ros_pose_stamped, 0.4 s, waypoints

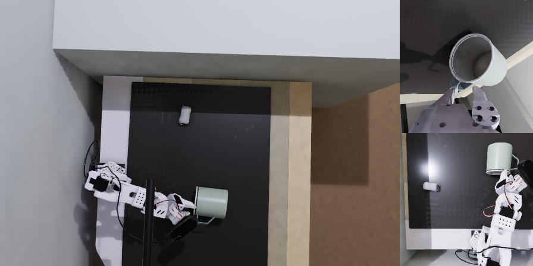R 236 -78 99, 69 -24 -68, 61 70 37, 22. Camera 254 83 1394, 0 5 -100, 100 3 0
pose: {position: {x: 0.2356, y: -0.0781, z: 0.0994}, orientation: {x: 0.387, y: 0.832, z: 0.039, w: 0.396}}
gripper: {position: 0.0221}

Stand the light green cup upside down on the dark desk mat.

pose: {position: {x: 0.2598, y: -0.1115, z: 0.1066}, orientation: {x: 0.190, y: 0.942, z: -0.057, w: 0.270}}
gripper: {position: 0.0194}
